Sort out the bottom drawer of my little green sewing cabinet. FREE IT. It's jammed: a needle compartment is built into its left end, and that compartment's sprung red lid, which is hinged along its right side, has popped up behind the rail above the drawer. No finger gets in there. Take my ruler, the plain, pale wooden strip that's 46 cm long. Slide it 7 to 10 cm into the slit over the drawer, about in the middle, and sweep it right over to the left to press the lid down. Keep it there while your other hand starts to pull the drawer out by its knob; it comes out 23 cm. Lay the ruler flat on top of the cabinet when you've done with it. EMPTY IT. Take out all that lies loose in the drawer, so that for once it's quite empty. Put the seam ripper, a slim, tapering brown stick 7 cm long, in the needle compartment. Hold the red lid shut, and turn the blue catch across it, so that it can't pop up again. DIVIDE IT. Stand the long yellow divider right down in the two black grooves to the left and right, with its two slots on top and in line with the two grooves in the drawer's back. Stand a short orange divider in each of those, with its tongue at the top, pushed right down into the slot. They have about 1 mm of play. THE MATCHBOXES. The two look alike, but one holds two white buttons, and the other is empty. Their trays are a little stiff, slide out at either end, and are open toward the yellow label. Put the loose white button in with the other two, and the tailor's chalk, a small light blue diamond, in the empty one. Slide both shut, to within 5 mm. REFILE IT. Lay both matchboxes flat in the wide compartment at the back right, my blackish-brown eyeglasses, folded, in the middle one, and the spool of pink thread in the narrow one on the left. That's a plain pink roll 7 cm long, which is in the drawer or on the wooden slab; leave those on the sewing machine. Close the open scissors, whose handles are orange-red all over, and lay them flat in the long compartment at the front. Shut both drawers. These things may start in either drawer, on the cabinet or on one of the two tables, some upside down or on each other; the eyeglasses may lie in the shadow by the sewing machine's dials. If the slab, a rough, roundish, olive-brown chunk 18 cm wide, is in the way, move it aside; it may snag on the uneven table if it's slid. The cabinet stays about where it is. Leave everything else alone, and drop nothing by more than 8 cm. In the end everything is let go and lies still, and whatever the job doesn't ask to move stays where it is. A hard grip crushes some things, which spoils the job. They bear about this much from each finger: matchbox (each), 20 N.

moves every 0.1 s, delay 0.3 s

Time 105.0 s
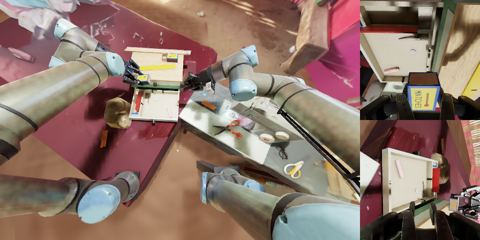C573 R498618337423564504436423504030 L451623348572569496505501600049

R430495503500500504500 L503515483499500482500
R438498503500500503500 L501517493500500492500
R458503502 L500512500
R473507502 L500506499
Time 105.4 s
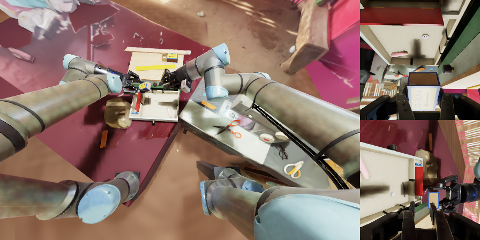C573 R470615338420560504440420503030 L453627339591541495505500600049

R490506500
R495503500
hold
hold
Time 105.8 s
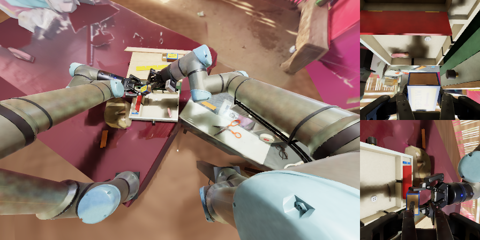C573 R458617338420559504441419504030 L453630339591541495505500600049

R496502500
R493505501
R490508501
R489509501
R488509501
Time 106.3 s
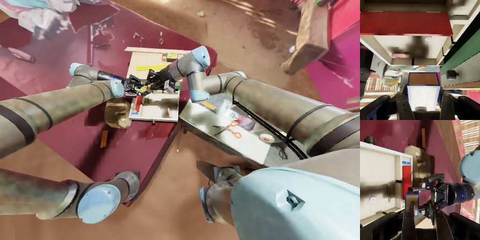C573 R457618338420559504441419504030 L453630339591541495505500600049

R487509501
R488509501
R488509501
R489508501
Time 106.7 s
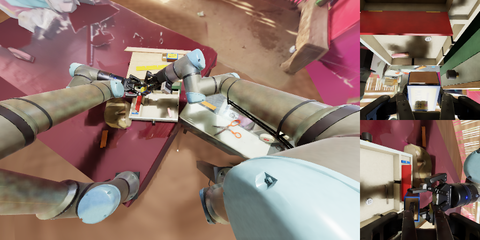C573 R453621339420559504441419504030 L453630339591541495505500600049

R490507501
R494504500
R498501500
R507494500
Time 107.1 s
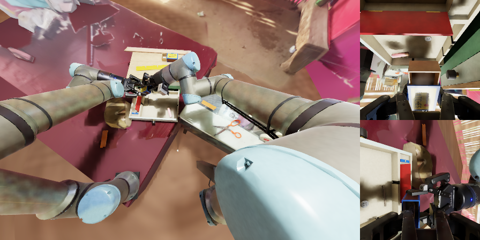C573 R449624339420559504441419504030 L453630339591541495505500600049

R514489500
R524481499
R529478498
R526480499
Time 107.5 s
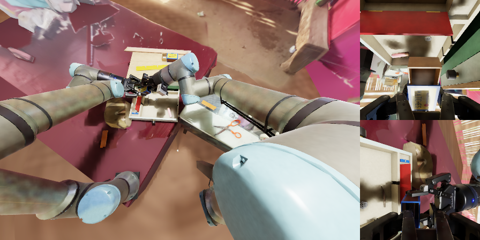C573 R451623339420559504441420504030 L453630339591541495505500600049

R520484499
R509492500
R504496499
hold
